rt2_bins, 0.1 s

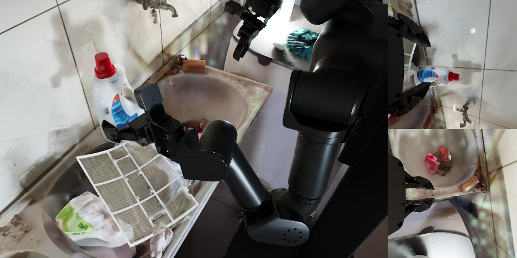R 394 -318 127, 24 -6 -97, -15 -99 2, 26. L 480 325 284, 93 -27 -26, -27 -96 1, 105. Camera 1 770 868, 34 -60 -72, -87 -49 0

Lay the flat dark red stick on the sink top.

0 133 138 124 128 128 128 195 128 128 128 128 128 128 0
